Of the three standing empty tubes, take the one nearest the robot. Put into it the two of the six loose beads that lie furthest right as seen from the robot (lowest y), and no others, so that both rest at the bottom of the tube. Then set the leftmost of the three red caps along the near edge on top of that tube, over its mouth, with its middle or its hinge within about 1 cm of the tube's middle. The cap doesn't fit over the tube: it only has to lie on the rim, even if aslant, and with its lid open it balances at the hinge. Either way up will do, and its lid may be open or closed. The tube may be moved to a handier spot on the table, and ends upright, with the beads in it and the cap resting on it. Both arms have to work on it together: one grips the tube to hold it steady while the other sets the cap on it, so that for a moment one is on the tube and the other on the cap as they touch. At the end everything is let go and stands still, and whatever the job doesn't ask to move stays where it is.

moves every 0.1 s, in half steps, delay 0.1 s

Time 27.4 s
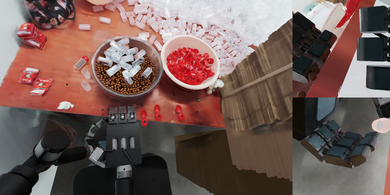C570 R484644255488598485446481418114e563575202 L485664275536464586591532475022e436563201

R501488498
R502486501500502500472
R500476500500500500472
R500480500
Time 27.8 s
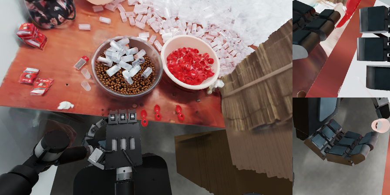C570 R485640254488598484446480418085e564575204 L485664275536464586591532475022e436563201

R502488501e507506495
R502492501e505506491
R500494503
hold
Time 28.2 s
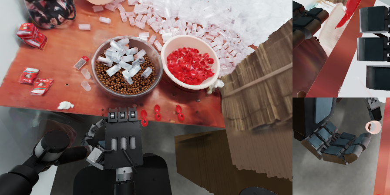C570 R485637255488598485446481418086e566576205 L485664275536464586591532475022e436563201

hold
hold
R500498497e499500502
R495490493505496504500e505500509
R494482488511490509500e515500523
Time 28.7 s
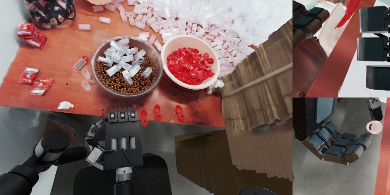C570 R485637255488598484446480418086e566576205 L485664275536464586591532475022e436563201

R498482480515484510500e522498533
R506486474514482509500e525496536
R516494471512482507500e527496537
R521500474511482506500e523494535
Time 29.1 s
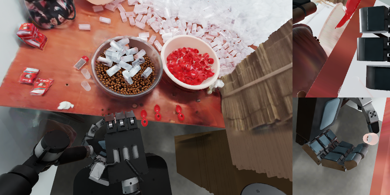C570 R484633249482598492458485410086e570575212 L485664275536464586591532475022e436563201

R524504481507486504500e519494531
R516504490504492501500e512496517
R507502498e503498505
hold
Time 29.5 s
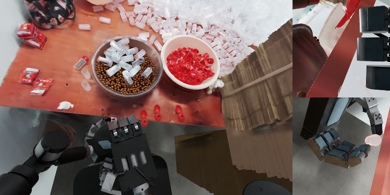C570 R488634246480598495466489407086e574574217 L485664275536464586591532475022e436563201

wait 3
R498498499e499500502
R496496499503496500500e499498504
R491494498507490501500e501494508
R488492496512484502500e500492513
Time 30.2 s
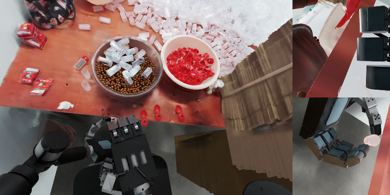C570 R488633246480598497468490406086e574574218 L485664275536464586591532475022e436563201

R484488495514480501500e497488516
R481486492517476501500e498486519
R479486491520470501500e498484522
R480488489523466501500e497480526
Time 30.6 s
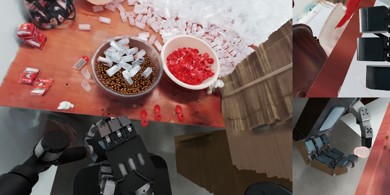C570 R485631244479598504485501401086e574571222 L485664275536464586591532475022e436563201

R483490486524464499500e494478526
R487492484525462497500e493474528
R490496484525460495500e494472529
R494500485526458493500e493468531
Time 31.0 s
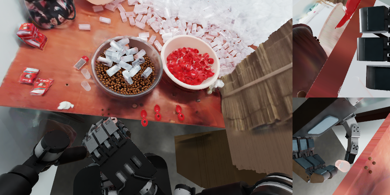C570 R481629241477596515513519403086e573566228 L485664275536464586591532475022e436563201

R503506487526454490500e492464532
R512512489526454487500e492462532
R519516495527456486500e490462528
R527520501527456483500e489458527
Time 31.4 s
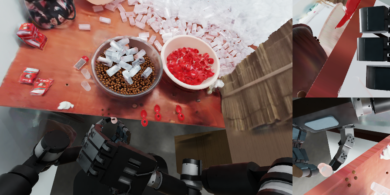C570 R483631238477594526546534418086e571558234 L485664275536464586591532475022e436563201

R534522509525456479500e489456527
R542524518525458476500e487454526
R547524528525462476500e488456521
R551522536524464473500e488458518
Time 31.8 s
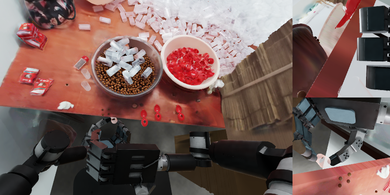C570 R491637241482592536575536444086e569549240 L485664275536464586591532475022e436563201

R556518543523466472500e487458516
R556514548521470474500e489462514
R557512554521474474500e490464510
R553506556520478475500e488466508
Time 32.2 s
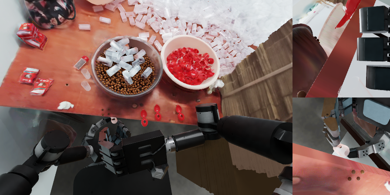C570 R504641250491588547592526470086e566541243 L485664275536464586591532475022e436563201

R548502555519480477500e489470507
R544498551516484480500e491474505
R537496546514488483500e492478504
R529496537511490486500e495482503
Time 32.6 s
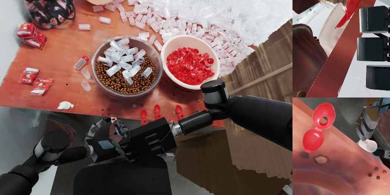C570 R514641261498582558598513485086e564535244 L485664275536464586591532475022e436563201

R521496525508492491500e496488502
R511496514505496494500e497492500
R503498505e497496500
hold
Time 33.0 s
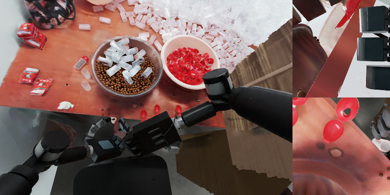C570 R518640266500578562599507491086e563532245 L485664275536464586591532475022e437563201

hold
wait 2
R499502504500500500488 L494498495
R498506509497500500488 L490496490498502499500
R499506507497500500490 L488494490495502496500
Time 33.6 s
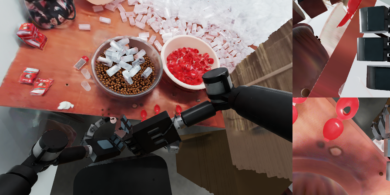C570 R517640267500579562599507491074e563532245 L484663276536464586591532475022e437562201

R501506506500502500488 L487494494494502495500
R502504504 L487494497494500498500
R500502503 L488494496494500498500
R500504503500500500489 L490494497
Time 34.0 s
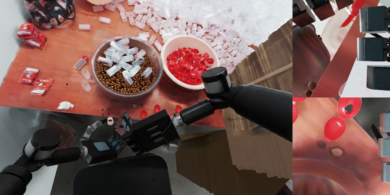C570 R517641268501579561599507490062e565534245 L481662274536467587592529473022e438562200

R500504503500500500489 L490496497497502497500
R502502504 L490496497
R500502503 L491496498497500497500
R500502503 L493496499
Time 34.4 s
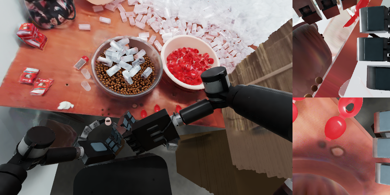C570 R517642268500579561599507490051e565534245 L479661273536469588592527472022e438562201

R500502503 L494496498497500497500
L494496498
L496498499
L496498499498500499500
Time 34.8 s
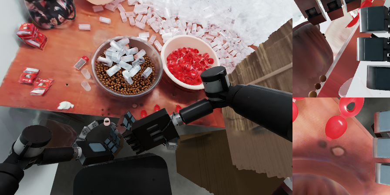C570 R517642269500579561599507490051e566535245 L477660272536470588592525471022e438562201

L496498499
L496498499498500499500
L496498499
L496498499498500499500
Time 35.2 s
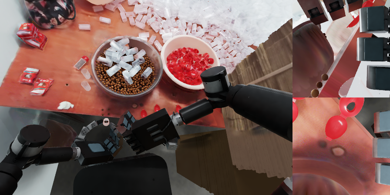C570 R517642269500579561599507490051e566535246 L477660272536470589593524471022e438562201

L496498499
Re508494506 L496498499498500499500
Re508494506 L496498499
L496498499498500499500
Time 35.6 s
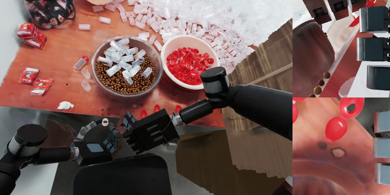C570 R517643269501579561599507490051e566535246 L476660272536471589593523470022e438562201

L497498500
L497498500498502499500
L496498499
L494498501
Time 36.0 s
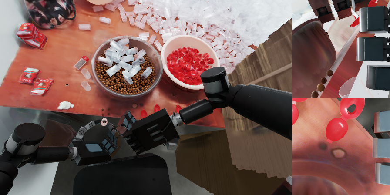C570 R518643268501579561599507490051e567535246 L475659272536472589593522470022e437562201

hold
hold
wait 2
R500508510 L494490501494500498500
R499514520501502498500 L487480500491500495500
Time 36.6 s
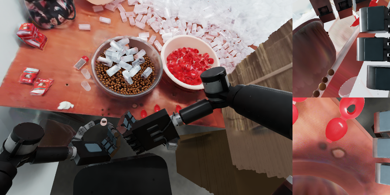C570 R517643269501579561599507490051e567535246 L474659272536473589593521469022e437562202

R501510514 L492484501
R501506508 L492484501495500496500
R501508506 L487480500494500495500
R502506504 L492484501
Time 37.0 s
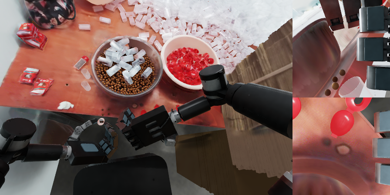C570 R517645272501579562599507489051e569537247 L472655272535476590593517468022e438560203

R499506502500500500490 L492484501494500498500
R497510500502500501490 L487480500491500495500
R500508500 L490484502495500496500
R500508500500500500492 L489484501495500496500
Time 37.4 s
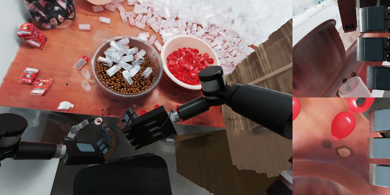C570 R517646272501579562599507489040e570539247 L470651272534479591594513468022e438559204

R497510500500500500492 L487480500493500496500e498502499
R498508499 L492486501e500504497
R497502500498500499490 L492484501495500496500
R494500501498500499490 L487480500492500494500
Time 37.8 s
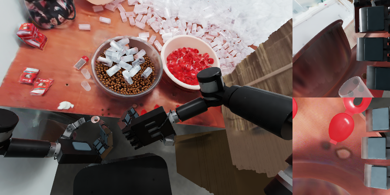C570 R516648272501578562599507489026e571541246 L468647273534482592594509468022e437559204

R494500501 L490484500495500496500
L489484501495500496500
L486480501493500496500
L490484502
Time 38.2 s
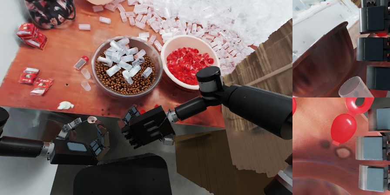C570 R516648273502579562599506489021e571541246 L465644272533485593594504467022e436558206

R498494499 L489488507495500496500
R500488500 L486486511494500495500
R500488500 L483484517494500495500
R497490500 L486486514495500496500
